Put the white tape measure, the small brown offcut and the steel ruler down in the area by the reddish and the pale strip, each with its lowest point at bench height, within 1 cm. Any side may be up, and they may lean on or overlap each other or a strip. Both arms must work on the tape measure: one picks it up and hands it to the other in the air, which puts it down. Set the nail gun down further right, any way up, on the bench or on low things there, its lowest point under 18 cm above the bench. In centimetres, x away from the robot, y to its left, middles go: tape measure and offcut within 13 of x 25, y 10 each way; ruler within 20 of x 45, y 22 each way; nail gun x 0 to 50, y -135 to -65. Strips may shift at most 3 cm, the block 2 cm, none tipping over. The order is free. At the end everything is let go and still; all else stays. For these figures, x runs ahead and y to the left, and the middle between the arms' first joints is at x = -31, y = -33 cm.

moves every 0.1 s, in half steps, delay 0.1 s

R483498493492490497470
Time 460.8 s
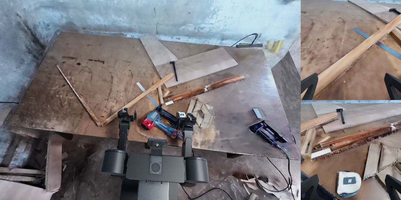C561 R576784377507536593600502491100e577794260 L462784386509536593600497492099e442795270

R469494486483478491470
R453480481477466486484
R444466480475458482500
R435454485477454482500
R437458483474454480500
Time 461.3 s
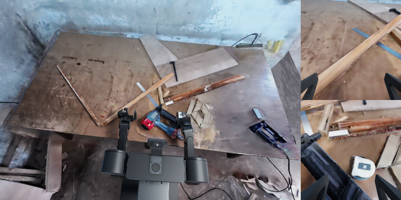C561 R564786372489558581598494518069e586792265 L462784386509536593600497492099e442795270

R434464481475454482500
R436470479473454482500
R438484475472454480500
R440494472472454480500e606420606
R443512466469456482500e639382618
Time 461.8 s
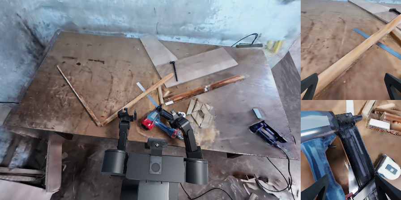C561 R545782365469581550580494559069e597786284 L462784386509536593600497492099e442795270

R471530460471454466500
R465534466474464478500
R459534467477468486500e517440573
R489522485485486491500e513460541
R512506505497498492500
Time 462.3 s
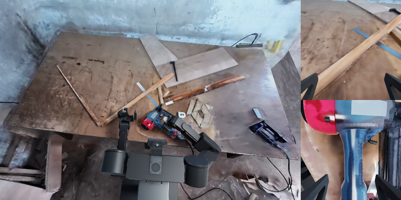C561 R534788355470593520555500583069e615765307 L462784386509536593600497492099e442795270

R510502505
R508500503
R508498503
R508500503
R506500504
R504500504
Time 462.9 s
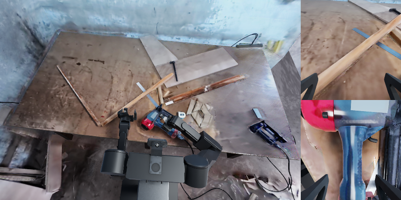C561 R535788355471594519555499584069e616763308 L462784386509536593600497492099e442795270

hold
hold
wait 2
R498510500507500510500
R496520502511500519500
R502548494512500523500e533498453
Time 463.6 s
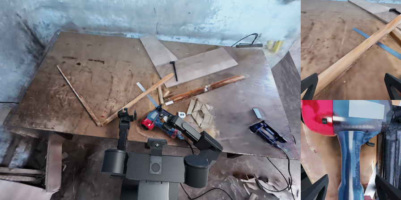C561 R534788357464590525554499584069e617763306 L462784386509536593600497492099e442795270

R497568492512500525500e528504446
R501574490505500512500
R491572489499502508500
R484562495
R480564495496498502500
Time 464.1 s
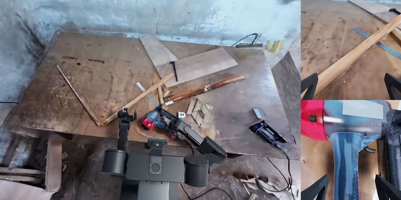C561 R534799360452581534556498583069e621763299 L462784386509536593600497492099e442795270

R471562494
R473564492
R481550487
R500500500500500500500
hold
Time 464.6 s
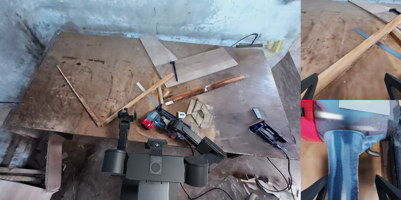C561 R532804361450580534555498583070e620765299 L462784386509536593600497492099e442795270

R494500500
R494498500
R489502493
R483506485498498500500
R479516484
R477524484
R473536486
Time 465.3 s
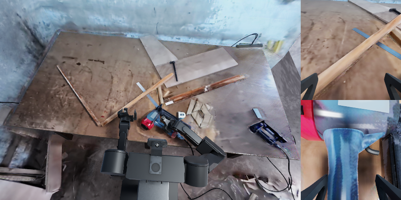C561 R532804361451580535555497583070e620765299 L462784386509536593600497492099e442795270

R473548486494498502500
R479548484492500501500
R486548479490500497500
R500500500500500500500
R500500500
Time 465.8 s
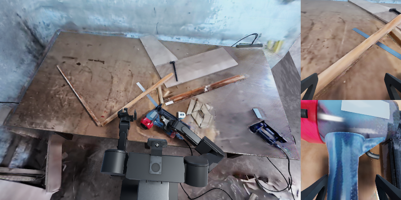C561 R530803363449577537555496584070e619766300 L462784386509536593600497492099e442795270

R502494498
R502496496
R500490494498500494506
R499486492493500490506
R492480495493500492500
R486476495496500494500
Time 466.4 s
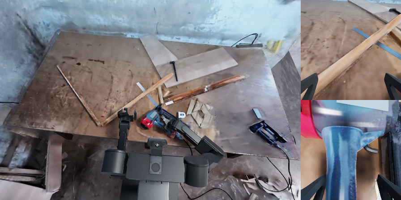C561 R533804362455583533557497582076e619765301 L462784386509536593600497492099e442795270

R479480493496498494500
R473482490496498496500
R471484490496498498500
R469488484496496498500
R469500486498496498500
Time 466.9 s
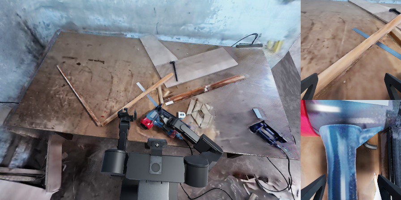C561 R533803361462588529559498581076e617765304 L462784386509536593600497492099e442795270

R467510488500496500500
R473516492
R479518493
R486522495
R485516493
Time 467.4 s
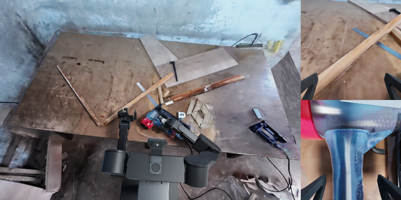C561 R530804361463588529559498581076e615766305 L462784386509536593600497492099e442795270

R483516491e492502505
R481518491e492504505
R487522493
R490514499
R488510497
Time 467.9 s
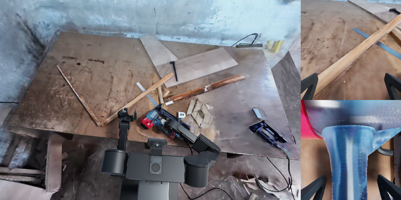C561 R529808361463589528558499581076e614766305 L462784386509536593600497492099e442795270

R486506495
R485504493
R485502493
R485502493
R483502493
R487502493
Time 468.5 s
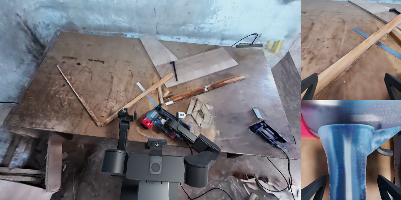C561 R529809361463589528558499581076e614767306 L462784386509536593600497492099e442795270

R492502495
hold
R498502496
R498502496
hold
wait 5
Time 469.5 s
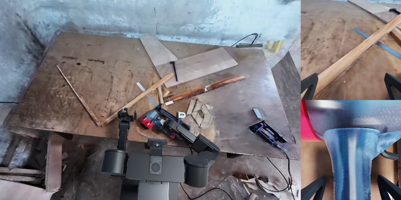C561 R528809360462588528558499582076e613767306 L462784386509536593600497492099e442795270

hold
R500500500500500500460
R500498500500498500460
R500498500500498500460
R500498500498500500460
R500498500498500500460
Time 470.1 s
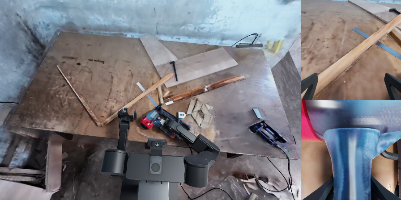C561 R528809360462588528558499582048e613767306 L462784386509536593600497492099e442795270

R500498502500500500460
R500474502
R500452502
R500430502
R495406510508498503490
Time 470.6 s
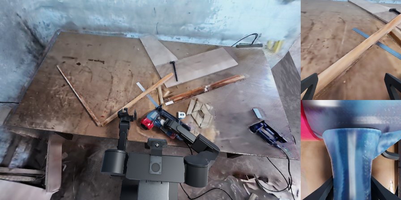C561 R529809358465591523559502581048e613767306 L462784386509536593600497492099e442795270

R490380521515496507490
R486360533519496511490
R483346545525496514490e518442555
R484340551529498514490e521434561
R489368545531494510490
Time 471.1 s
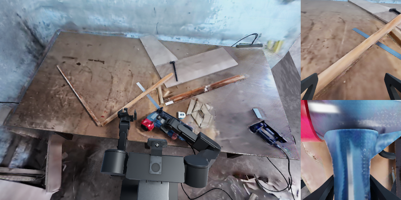C561 R530801355467593517559506581048e614764309 L462784386509536593600497492099e442795270

R500500500500500500490
R500500500500500500490
R504514502
R501492508
R495474518506500504490
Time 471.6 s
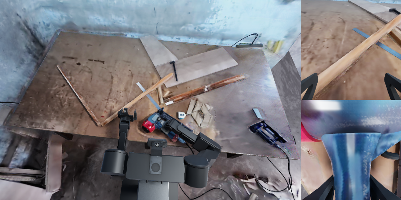C561 R532807352472595511560508580048e614764308 L462784386509536593600497492099e442795270

R495464520508500505490
R493464521508500505490
R493464521508500505490
R493464521508500505490
R493464521508500505490
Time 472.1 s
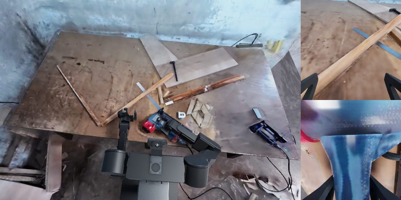C561 R532807351472596511560508580048e614764308 L462784386509536593600497492099e442795270

R493466521508500505490
R493468519510500503490
R495470516510500503490
R493478511506498504490
R496490506
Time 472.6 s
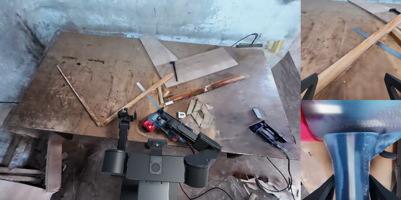C561 R531804353471595513560507580048e615764309 L462784386509536593600497492099e442795270

R498496504
hold
hold
hold
R498480504504500504490
R498464506511500507490
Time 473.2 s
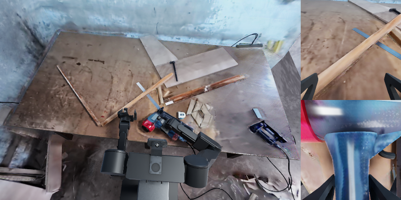C561 R531803354471595514560507580048e615763309 L462784386509536593600497492099e442795270

R501448508515500509490
R504444506515500509490e527464510
R500500500500500500490
R500500500500500500490
R496524496
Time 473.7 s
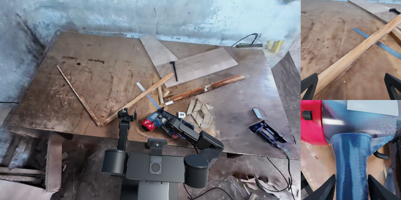C561 R530796355466592520560505580048e617760310 L462784386509536593600497492099e442795270

R496532494
R497544490
R501540488494502498490
R503536486492502497490e491522485
R503534486492500497490e491520485
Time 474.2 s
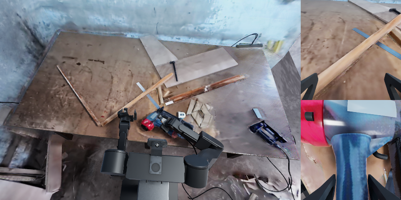C561 R529797356463590523560504580048e617760310 L462784386509536593600497492099e442795270

R503534486492502497490
R503532488492502497490
R503532488492502497490
R503528488492502497490
R501520490494500498490
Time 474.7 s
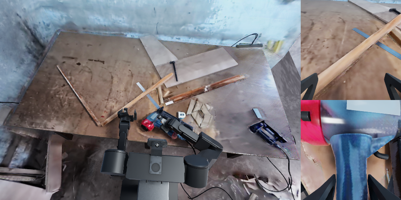C561 R530800355464591521561505579047e616762309 L462784386509536593600497492099e442795270

R500508494
hold
hold
hold
hold
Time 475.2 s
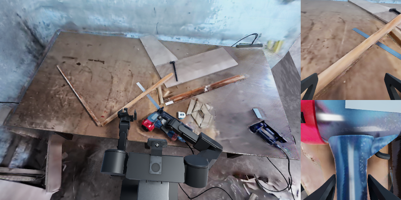C561 R530802355465592520561506579047e616763308 L462784386509536593600497492099e442795270

R498504498502500500490
R500508498
R500512496504500500490
R502516496
R504518496504502500490e506492502
R506520496e508490501
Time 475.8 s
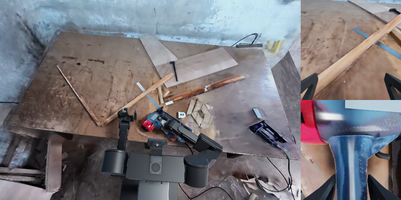C561 R528803355463590523561505579047e616763308 L462784386509536593600497492099e442795270

R514518495502500494490
R518518499504500494490
R518522499504502494490
R520528497502502494490
R520528495
